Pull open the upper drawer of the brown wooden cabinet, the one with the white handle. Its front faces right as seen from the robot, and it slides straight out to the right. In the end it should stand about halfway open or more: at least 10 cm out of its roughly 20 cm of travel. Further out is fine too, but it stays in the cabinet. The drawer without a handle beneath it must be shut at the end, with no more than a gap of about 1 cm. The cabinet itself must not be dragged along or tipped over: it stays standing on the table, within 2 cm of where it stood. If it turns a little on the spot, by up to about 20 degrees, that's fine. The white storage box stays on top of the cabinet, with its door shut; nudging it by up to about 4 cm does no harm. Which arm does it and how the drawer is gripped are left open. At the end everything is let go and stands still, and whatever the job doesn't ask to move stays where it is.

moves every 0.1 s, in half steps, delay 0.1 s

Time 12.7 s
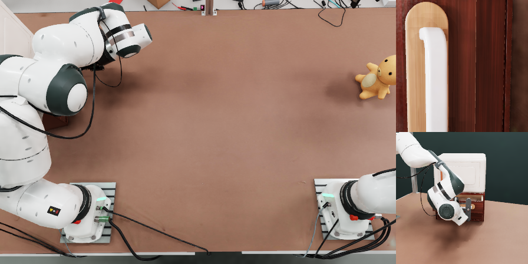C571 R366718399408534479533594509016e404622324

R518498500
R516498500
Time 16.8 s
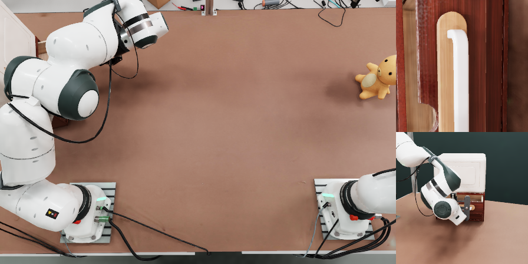C571 R383708403408534479533594508090e410625324

hold
hold
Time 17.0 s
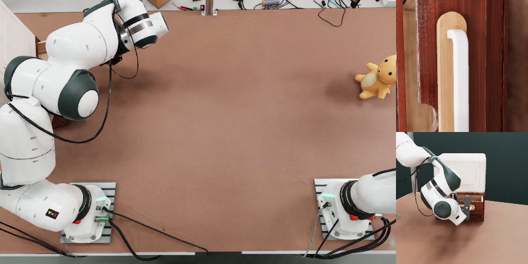C571 R383708403408534479533594508090e410625324

hold
hold
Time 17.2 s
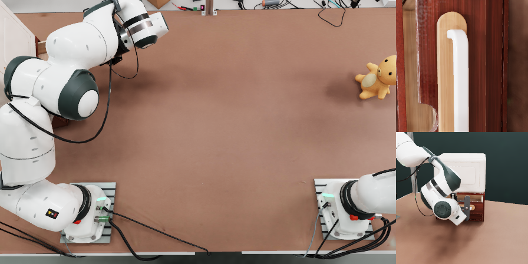C571 R383708403408534479533594508090e410625324

done
